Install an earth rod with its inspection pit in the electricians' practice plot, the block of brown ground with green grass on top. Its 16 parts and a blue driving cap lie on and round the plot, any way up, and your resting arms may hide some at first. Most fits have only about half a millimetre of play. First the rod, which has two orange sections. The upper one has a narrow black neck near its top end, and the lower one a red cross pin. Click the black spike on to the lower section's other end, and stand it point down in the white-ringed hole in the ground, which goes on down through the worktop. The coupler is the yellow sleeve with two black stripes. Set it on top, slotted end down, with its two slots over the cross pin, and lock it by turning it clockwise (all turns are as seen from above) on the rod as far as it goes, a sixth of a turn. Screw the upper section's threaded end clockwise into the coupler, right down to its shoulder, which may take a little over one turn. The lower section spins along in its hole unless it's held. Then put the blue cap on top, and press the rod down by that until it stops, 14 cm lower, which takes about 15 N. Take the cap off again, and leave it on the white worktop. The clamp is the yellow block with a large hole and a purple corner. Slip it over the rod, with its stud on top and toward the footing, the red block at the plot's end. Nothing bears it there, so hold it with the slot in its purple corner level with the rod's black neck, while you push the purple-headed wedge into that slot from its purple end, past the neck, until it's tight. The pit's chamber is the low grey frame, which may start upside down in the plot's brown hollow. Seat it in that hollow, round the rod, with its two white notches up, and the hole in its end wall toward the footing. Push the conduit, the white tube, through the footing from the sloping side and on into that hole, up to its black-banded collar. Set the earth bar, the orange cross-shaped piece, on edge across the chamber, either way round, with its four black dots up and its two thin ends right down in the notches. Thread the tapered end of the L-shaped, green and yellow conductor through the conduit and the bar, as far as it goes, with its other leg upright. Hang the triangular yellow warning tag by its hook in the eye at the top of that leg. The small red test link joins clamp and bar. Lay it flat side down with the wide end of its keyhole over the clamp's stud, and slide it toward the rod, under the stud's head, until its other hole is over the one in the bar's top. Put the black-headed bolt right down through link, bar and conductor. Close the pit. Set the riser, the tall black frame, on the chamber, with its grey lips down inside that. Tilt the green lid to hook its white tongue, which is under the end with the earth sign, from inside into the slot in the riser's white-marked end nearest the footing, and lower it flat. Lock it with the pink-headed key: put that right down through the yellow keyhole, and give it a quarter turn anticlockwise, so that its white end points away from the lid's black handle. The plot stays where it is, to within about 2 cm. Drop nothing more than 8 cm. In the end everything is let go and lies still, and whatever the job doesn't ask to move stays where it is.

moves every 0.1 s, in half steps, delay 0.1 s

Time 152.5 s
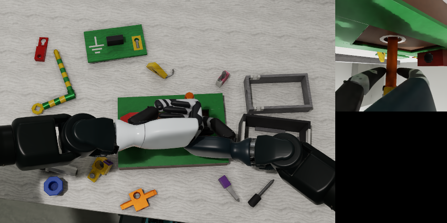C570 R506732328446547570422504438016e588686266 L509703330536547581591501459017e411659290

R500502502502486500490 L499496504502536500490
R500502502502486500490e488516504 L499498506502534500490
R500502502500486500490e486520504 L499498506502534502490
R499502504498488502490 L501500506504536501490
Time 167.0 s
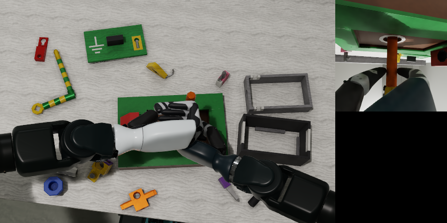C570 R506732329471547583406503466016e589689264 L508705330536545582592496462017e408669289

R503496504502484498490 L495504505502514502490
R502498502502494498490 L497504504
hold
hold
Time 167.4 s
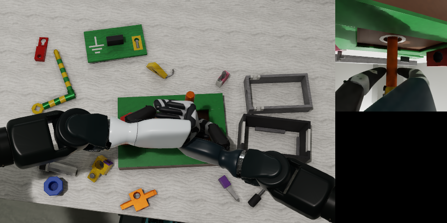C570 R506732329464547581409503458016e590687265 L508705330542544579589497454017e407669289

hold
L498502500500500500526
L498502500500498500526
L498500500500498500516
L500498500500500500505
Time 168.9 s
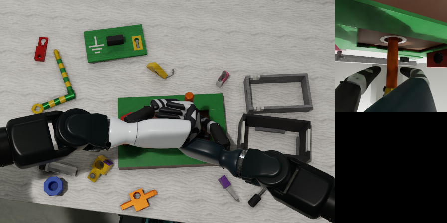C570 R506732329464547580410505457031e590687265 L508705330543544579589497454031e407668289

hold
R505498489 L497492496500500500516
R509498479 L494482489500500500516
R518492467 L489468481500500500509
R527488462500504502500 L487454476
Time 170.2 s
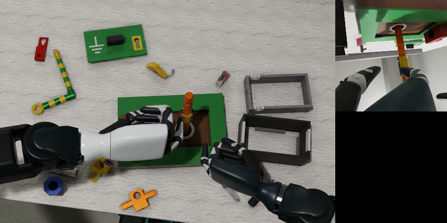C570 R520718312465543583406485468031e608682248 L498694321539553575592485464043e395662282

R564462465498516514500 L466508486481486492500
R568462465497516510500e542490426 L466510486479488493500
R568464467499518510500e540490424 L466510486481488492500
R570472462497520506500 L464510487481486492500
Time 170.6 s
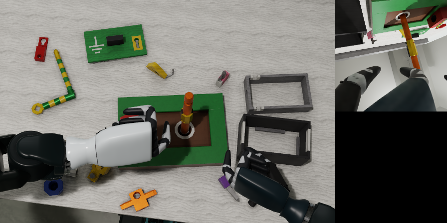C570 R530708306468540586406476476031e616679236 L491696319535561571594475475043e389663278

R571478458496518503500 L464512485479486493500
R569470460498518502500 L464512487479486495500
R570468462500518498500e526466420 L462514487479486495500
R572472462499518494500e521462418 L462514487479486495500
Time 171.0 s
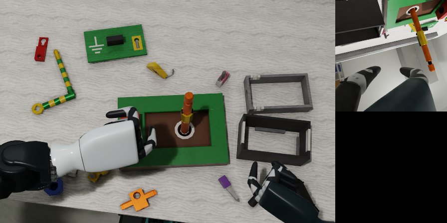C570 R541703299476541588405473486031e621674223 L484698316532570564594469487043e384663274

R571482458497520492500 L462516487479486497500
R575488458494520487500 L462516487479484497500
R573484458494518485500 L460516485479484497500
R568482463496518484500 L462516485481486496500
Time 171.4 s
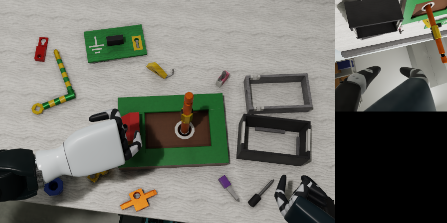C570 R553699292487544589403478497031e624665209 L477701314528578557594465502043e379663269

R562488463493516481500 L455522484477484497500
R560494464491516479500 L449528481471480498500
R541494478494512487500 L443532479470478500500
R519492493499506494500 L441534480470478500500
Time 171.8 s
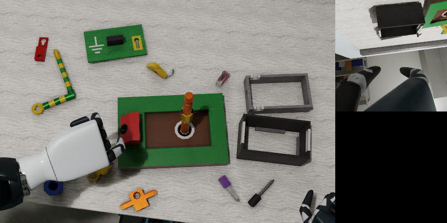C570 R564699285501549587401489507031e624656199 L468705311524586546592465518043e374661264

R506494499 L443534479468478500500
L443536479468478502500
L445536481470480502500e477502465
L447538479468480502500e479504466
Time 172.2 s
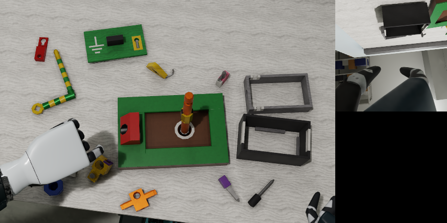C570 R566698284503550587401491508031e623654197 L458712307518594529588471539043e370660257

L447540479468480500500
L445540483470480500500
L448540485470478500500
L449542483468478500500
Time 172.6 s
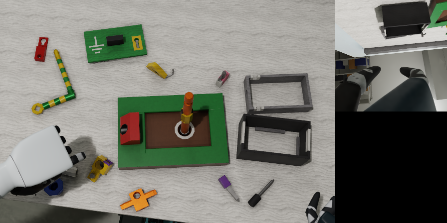C570 R566698284503549587401491508031e623654197 L448719303516598510581481555043e367660252

L451542482468480500500
L453542484470480500500
L469528492482488500500
L477528491484490500500
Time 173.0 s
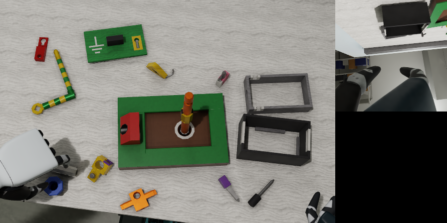C570 R566698284503549587401491508031e623654197 L440726300517598493574493567043e365659249

L481528491484488498500
L483526492486490498500
L491524495492496499500
L498522498
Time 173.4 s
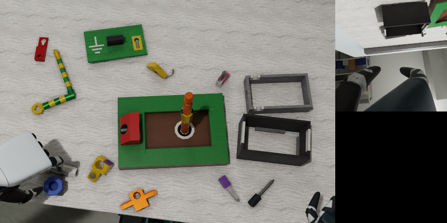C570 R566698284503549587401491508031e623654197 L436731298518597485569499572043e365660248

L499522496
L502520498
L500520498
L500518500
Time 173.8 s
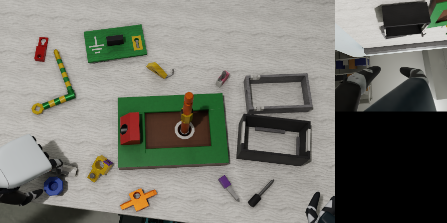C570 R566698284503549587401491508031e623654197 L436734298518597484569499573043e365661249

L500518498
L502512500
L502506500
hold
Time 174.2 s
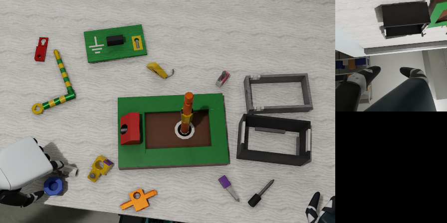C570 R566698284503549587401491508031e623654197 L436737297518597483569500573043e365663249

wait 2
L502514500500498500510
L502528500500498500510
L501524496498500500507
L501522496
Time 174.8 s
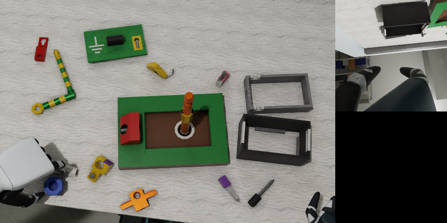C570 R566698284503549587401491508031e623654197 L436739298518597484568499573049e366664250

L502522498
L502524498500498500500
L502516498
L502512498
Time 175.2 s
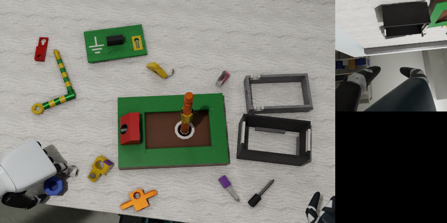C570 R566698284503549587401491508032e623654197 L436743297518597484568500574049e366667251

L502514498
L502516498
L502516498
L499516496
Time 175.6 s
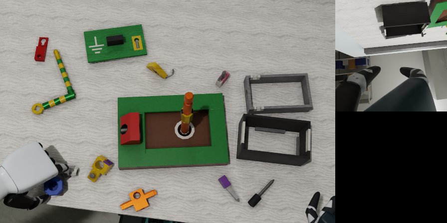C570 R566698284503549587401491508032e623654197 L436745297519597485568499574049e366668251

L499512496
L500506500
hold
hold
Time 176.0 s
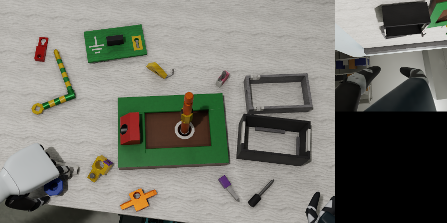C570 R566698284503549587401491508032e623654197 L436747297518597484568500574049e367669252

hold
hold
L500502500500500500460
L500500500500500500460
L500500500500500500472
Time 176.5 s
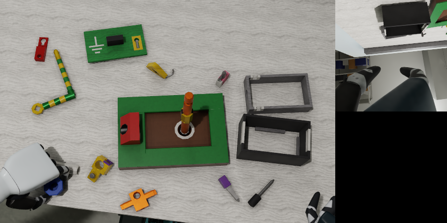C570 R566698284503549587401491508032e623654197 L436747297518597484568500574030e367669252

L502500500500500500480
L502500500500500500480
L500500500500500500480
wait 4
R488494502494502513512 L500480500
R476488501485504526512 L500462500
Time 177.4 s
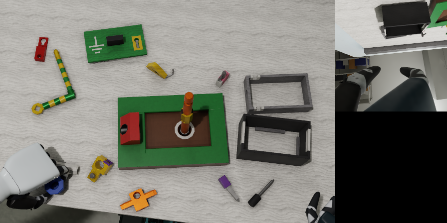C570 R565698284503550586401489509034e623654197 L436747297518597484568500574026e367669252

R468484500484502530508 L510446499501502496490
R464486501482500533505 L520438501505504493490
R468490500484500528500 L538438499507508489490
R470492502487500524500 L550440497508510485490
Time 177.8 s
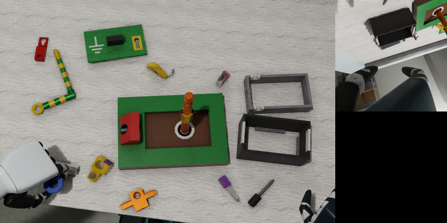C570 R560696284494561579406470517040e624655199 L439738297520597485569497572026e366665250

R476494501489500522500 L552446495508512483490
R478494503489498522500 L556446494508512481490
R478494503489500522500 L560446494506512481490
R478494503487500522500 L562446494507514479490
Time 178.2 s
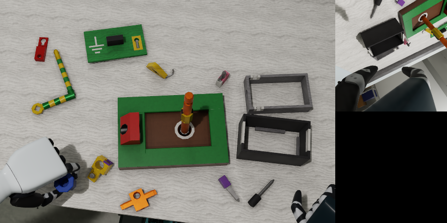C570 R555695283485567573412457521040e624656201 L448729296529595488573486567026e366664251

R486494504492500513500 L544464494504510485490
R487494506494500513500 L544466494504510485490
R484498502488500518500 L554458493504512481490
R482498502487500522500 L567448491505516477490
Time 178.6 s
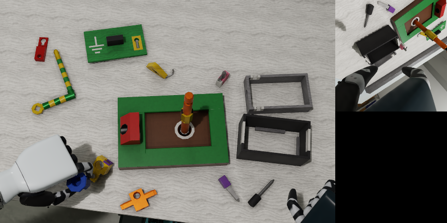C570 R553694283478571567418450526040e624657203 L457721295538592489575476561026e368665253

R486496504494498513500 L546466494504510485490
R486496502494498513500 L546468494502510484490e510520517
R484496502489500520500 L555462493501512480490
R482496502487500522500 L567456491501514476490
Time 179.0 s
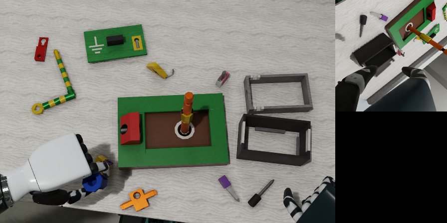C570 R550694283470573562424443530040e624658205 L467714294547587489577466554026e370667257

R482498502485500522500 L569460491499514474490
R480498503485500524500 L570460493496514472490
R482498502487500522500 L564464493497512474490
R482498502485500522500 L566466493495512475490
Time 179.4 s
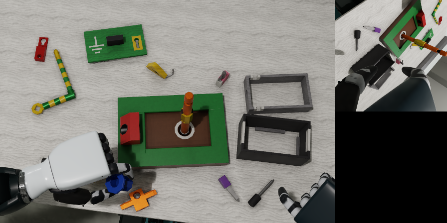C570 R547693283459574554434435538040e624659207 L480707292560578483574453548026e375673264

R482498504483500524500e502524512 L570464493492512473490
R484498504487498520500e502524512 L560470494493510477490
R486508502483500522500 L562472494493510475490
R484512498479500525500 L570472493488510471490
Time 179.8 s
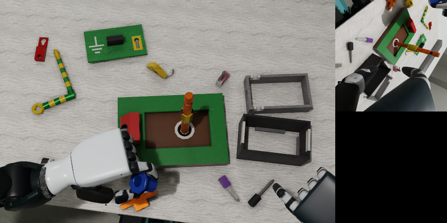C570 R543691284449572547444430544040e624662209 L492701291571567476569443545026e382679270

R486506500485500522500 L559478492489510475490
R484504500485500522500 L561486490485510478490
R484506502479500527500 L568486493480510474490
R486504502485498520500 L552490495485506482490
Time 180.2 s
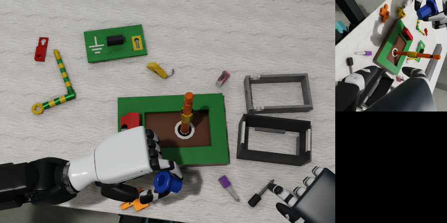C570 R541692284438568539455428554040e624665211 L504697290579552467562436545026e390687276

R486504502485500522500 L525496495493504491490
R482504500480500529500 L506496499
R482508502476500531500 L501496504
R482508502476500533500 L498496502
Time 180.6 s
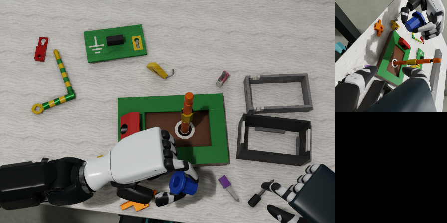C570 R538692284427561530468430563040e624668213 L509696289580546462559434547026e396691278

R482508502476500533500 L498496502
R482510502476500533500
R482508502476500533500
R482508502476500533500
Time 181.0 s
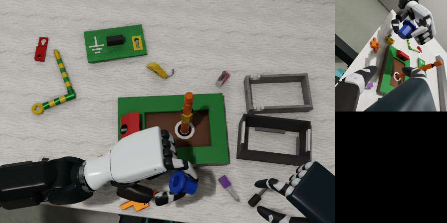C570 R535692284414547521483435574040e623673215 L509696289581546462559434547026e396691278

R484510502476500533500
R484510502474500534500 Le501488504
R484512502474498534500 Le501486506
R484510502476498533500
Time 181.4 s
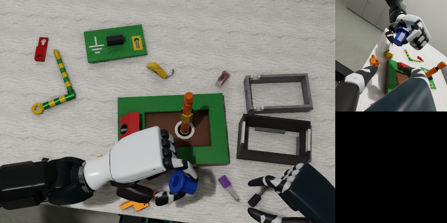C570 R532693284406530514496447585040e622679218 L509696288581544462559434547026e396691278

R484512502476500533500e489556506
R484512502476500533500e486560502
R484514500475498536500
R484518498472498534500
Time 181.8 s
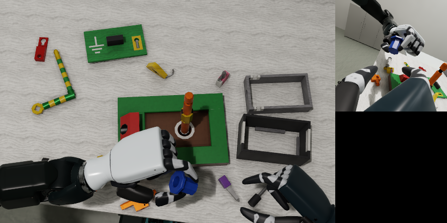C570 R530693285401509510506461592040e620687219 L509696288581545462559434547026e396690279

R484516500474498534500
R484514500474498534500e479566495
R484514500474498534500e475572491
R482518498474498534500 Le501488506
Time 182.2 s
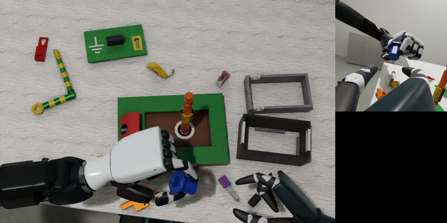C570 R527694285401488508511478597040e617696220 L509696289581545462559434547026e396690279

R482522498472498534500 Le501486506
R482516498475496536500
R484514498474496534500e461576481
R482514500474496534500e456582474
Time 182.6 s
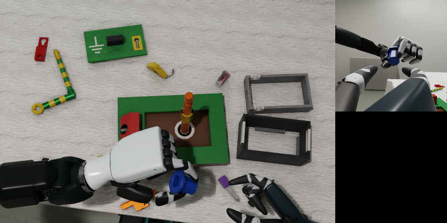C570 R525696286406468510511498599040e613707219 L509696289581545462559434547026e396688280

R484518500473498536500
R480524499472496534500
R482520498474496534500e450568474
R482514498476496533500e443572467
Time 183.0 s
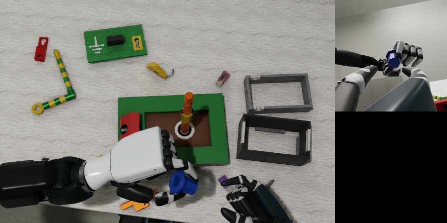C570 R522698286415450514506516598040e606719215 L509696289581545462559434547026e396688280

R482518498473496536500
R482522498472496534500 Le501488504
R482518498474496532500 Le501486506
R482516500474494534500e439554468
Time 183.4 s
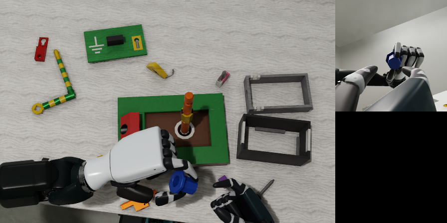C570 R520700286427435521498533594040e597729211 L509696289581545462559434547026e396687280

R476504503478496529500e434554473
R471498508481498525500
R479498507488500514500
R483490506495500505500
